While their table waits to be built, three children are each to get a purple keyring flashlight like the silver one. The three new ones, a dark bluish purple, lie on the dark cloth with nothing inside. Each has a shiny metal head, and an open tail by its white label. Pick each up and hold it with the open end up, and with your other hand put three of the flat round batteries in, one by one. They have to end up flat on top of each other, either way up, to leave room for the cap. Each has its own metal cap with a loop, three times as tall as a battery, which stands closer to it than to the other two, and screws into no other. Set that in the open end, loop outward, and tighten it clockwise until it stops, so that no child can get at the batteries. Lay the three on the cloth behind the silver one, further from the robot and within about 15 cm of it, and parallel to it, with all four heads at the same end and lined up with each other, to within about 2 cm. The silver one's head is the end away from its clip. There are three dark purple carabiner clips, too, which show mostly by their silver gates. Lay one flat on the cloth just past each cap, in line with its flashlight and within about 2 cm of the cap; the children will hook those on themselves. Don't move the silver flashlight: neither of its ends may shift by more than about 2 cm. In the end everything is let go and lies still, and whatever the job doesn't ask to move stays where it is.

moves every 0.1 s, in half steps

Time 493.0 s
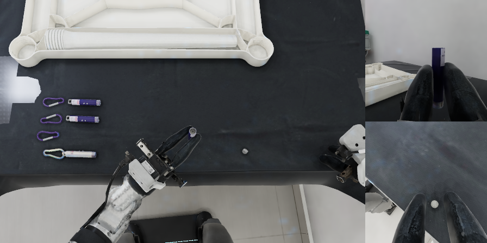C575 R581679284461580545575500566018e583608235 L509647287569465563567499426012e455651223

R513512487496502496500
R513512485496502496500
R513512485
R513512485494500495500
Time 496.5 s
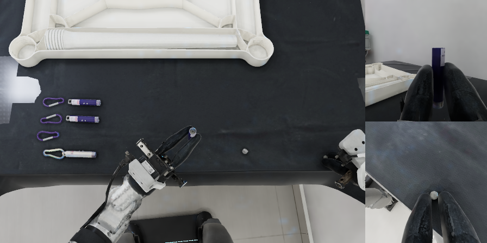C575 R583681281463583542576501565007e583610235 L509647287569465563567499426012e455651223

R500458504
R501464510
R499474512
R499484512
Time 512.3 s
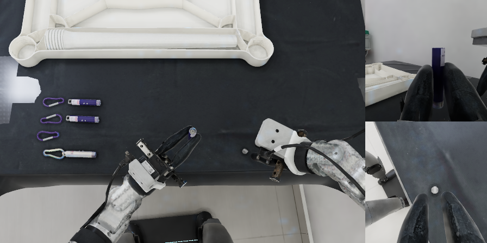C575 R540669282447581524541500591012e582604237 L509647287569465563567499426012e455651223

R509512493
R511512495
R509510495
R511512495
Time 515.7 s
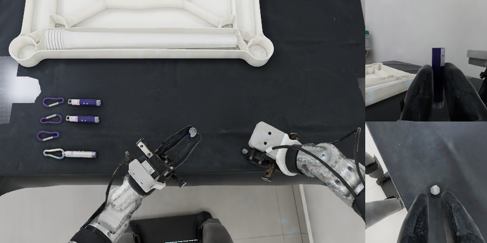C575 R540678283448582524543501590012e581611239 L509647287569465563567499426012e455651223

R495504506
R495502506
R495502506
R493502505
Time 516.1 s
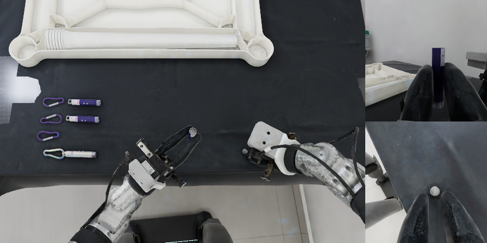C575 R540679284448582524543501590012e581612239 L509647287569465563567499426012e455651223

R493504505
R493504505
R496504504
R496502504
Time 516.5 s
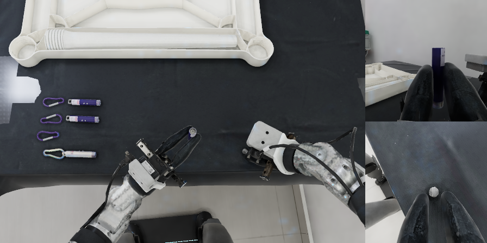C575 R540680284449582524544501590012e580613240 L509647287569465563567499426012e455651223

R493502505
R494502503
R496502504
R496500504
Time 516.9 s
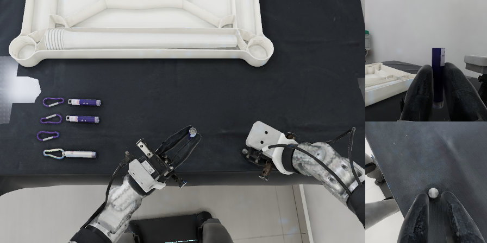C575 R540680284449582524544500590012e580613240 L509647287569465563567499426012e455651223

R496498504
R496498504
R496498504
R498498502
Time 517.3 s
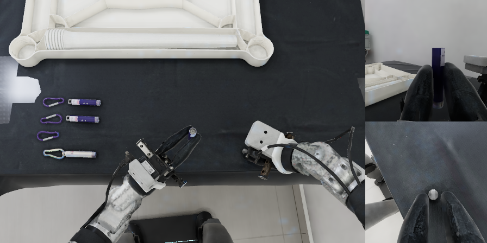C575 R539680285448582525543500590012e580613240 L509647287569465563567499426012e455651223

hold
hold
R498498502500500500487
R498498502500500500487
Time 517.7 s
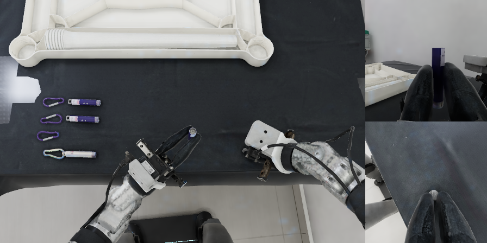C575 R539680285449582525543500590003e580613240 L509647287569465563567499426012e455651223

R500500500
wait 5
R498494498
R500488498
R500478498
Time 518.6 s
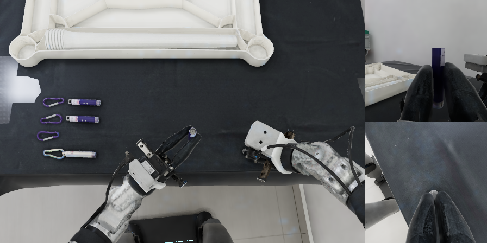C575 R539679284449582524543500590002e580612240 L509647287569465563567499426012e455651223

R502470502
R499462506
R498470504
R500482504
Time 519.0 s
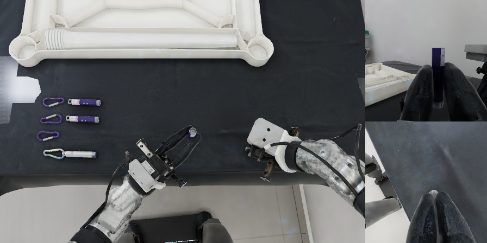C575 R539675284449583525543499590002e581609239 L509647287569465563567499426012e455651223

R498492504
R499494506
R501494506
R502494504
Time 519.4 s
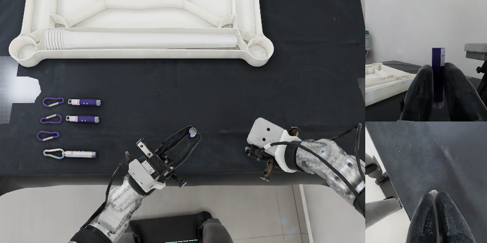C575 R539675285449582525543500590002e581609239 L509647287569465563567499426012e455651223

R500496504
R500496502
hold
hold
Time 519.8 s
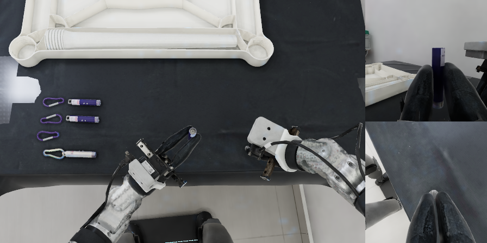C575 R539674285449582525543499590002e581609239 L509647287569465563567499426012e454651223

hold
hold
R502488500506496499498 L496500500501506506490
R504476500514490499498 L492502499503512514490
R504468502520486500498 L490502499502516518490
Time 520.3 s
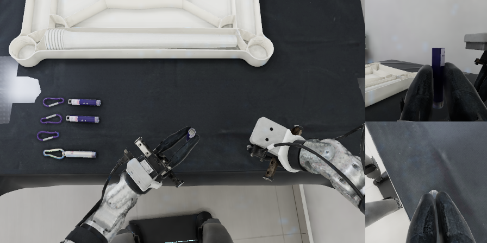C575 R540671285448581527541496591002e582607238 L509648287574469560564503423012e452650223

R502472500520486500498 L492502499502514516490
R494472499520486500498 L494502499502514516490
R486472497520484498498 L492502501502514516490
R480472496520484498498 L490502501502514518490
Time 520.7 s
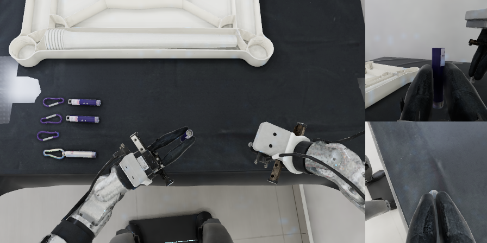C575 R539666285447578532534485593002e582603236 L507649287582476552556511418012e448648226

R480472496518484498498 L490500501502512516490
R478476496516486498498 L490500501500512516490
R476478494516488498498 L492500501501510514490
R473480493516488498498 L492500503501510512490
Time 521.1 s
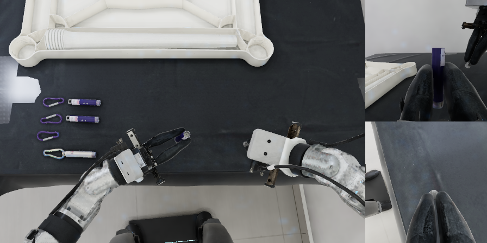C575 R535662284445576536526475593002e582601235 L506650286588485546548517414012e444645227

R472478495516488498498 L492498501503510512490
R470480495516488498498 L490498503503510512490
R480486496512492497498 L489500505501506510490
R480486496510492497498 L491498505503506508490
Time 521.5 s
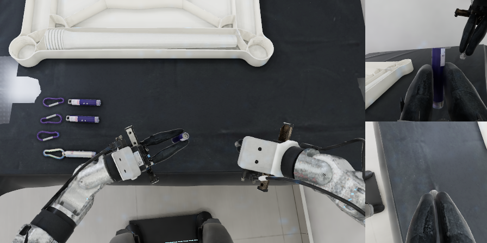C575 R531658283443573538521467592002e582600234 L505650286591491540541522411012e442643229

R478484498512492497498 L489498505503506510490
R474480496514490497498 L485500505505508513490
R474480496516488498498 L485502507503506514490
R474480496516488496498 L485500507503506514490
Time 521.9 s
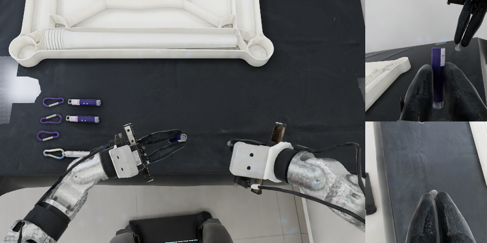C575 R526655283442570541515460590002e582599234 L504651285594497535534526410012e440641231

R480486496512492497498 L487500507503504512490
R478486496512492497498 L489496505505506511490
R476484496512490499498 L489496505507508511490
R472480495514490499498 L487500507507508513490
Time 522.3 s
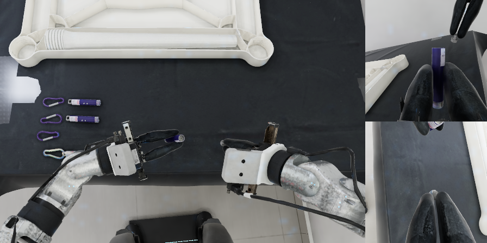C575 R523651282441568543510453588003e582599235 L503651285595502530528530409012e439639232

R472480495514488499498 L485502507507506515490
R471482493514488499498 L483502506507506515490
R476486496512490499498 L485500507507504511490
R476486496512492499498 L487498507507504511490
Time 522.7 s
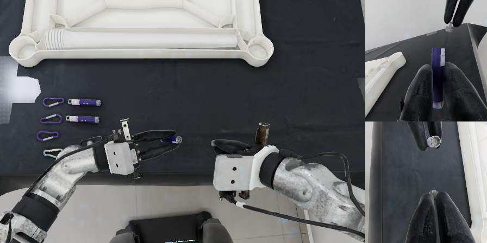C575 R518648281438565544505447585003e582599236 L501652285596509525521535409012e438638234

R476484496514490499498 L485500509509506513490
R472482495516488500498 L483500508511506515490
R470480495516488500498 L483500508511506515490
R470480495516488500498 L481500508511506515490
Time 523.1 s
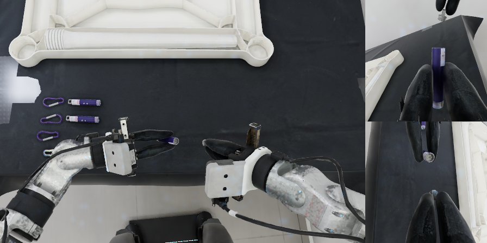C575 R514645281436562546500441580003e582600237 L500653285597514521514539409012e437636235

R480488496512492501498 L485498509509504509490
R480488496512488499498 L483498508511504513490
R476486498516484498498 L481500508514508517490
R470482495518480496498 L479500508516510522490
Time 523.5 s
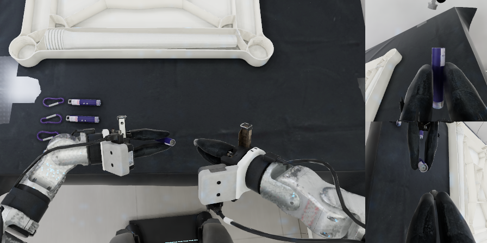C575 R510642280433558546495434575003e581601238 L498653284596521517506545411012e437634236

R480488496514484497498 L481500508513508515490
R482492496519478494498 L475502510516510520490
R482494498521472492498 L471502509522512526490
R486498499517478494498 L475500510518510522490
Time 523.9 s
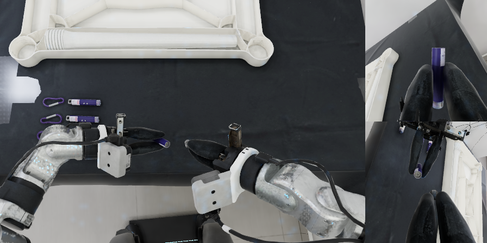C575 R506639279428555543482426565003e581603240 L495655284594533511491554416012e436632239

R492504499515474489498 L483498508509502511490
R492508499517468488498 L493496509
R490508501522462484498 L495492512
R490510499524460484498 L495492512
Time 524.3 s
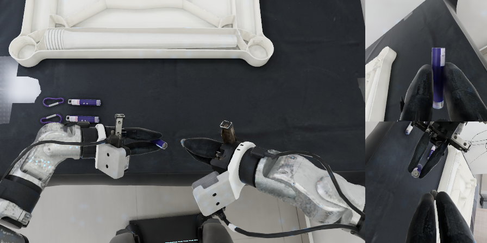C575 R505640279425556537468422554003e580603241 L494655284593536510488555417012e436631239

R492508499524460484498 L495492512
R494510497524460484498 L495492510
R494510497524460482498 L495492508
R494512497522460482498 L497494506
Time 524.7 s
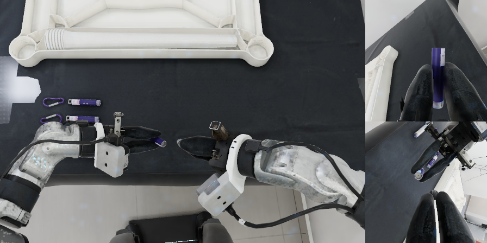C575 R504640279423558526449419530003e579605244 L494655285593536511489555418012e436631239

R492512499522460482498 L498496504
R494512499522462480498
R494512499520462480498
R496512500520462478498
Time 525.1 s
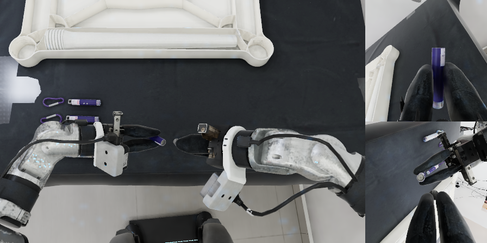C575 R502641280425563517436423505003e576607248 L494655285593536512489556418012e436631239

R496514500520464476498
R496514502521464474498
R496514502519466474498e471512533
R496514502517468473498e469510533
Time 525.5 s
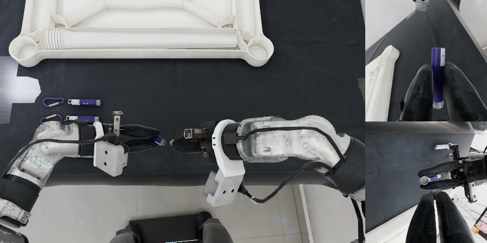C575 R501642280431571510428432484003e573608253 L494654285593535512489556418012e436631239

R498508504514478481498
R497504506514480483498
R498506504514480483498
R496506502512480483498
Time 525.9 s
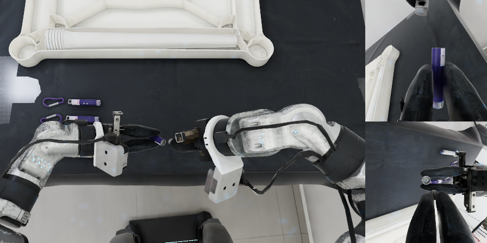C575 R501643280438578508424444466003e568608257 L494654285593535512489556418012e436631239

R498510502512480481498
R496508502510480483498
R496508502510480483498
R498508502509484485498
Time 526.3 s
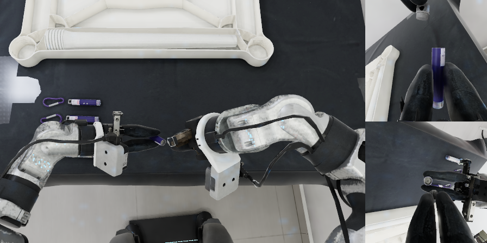C575 R500644281445583507424454454003e565607260 L494654285593535512489556418012e436631239

R498508502509486485498
R498508502509484485498
R496508502509484485498
R498508504509484485498
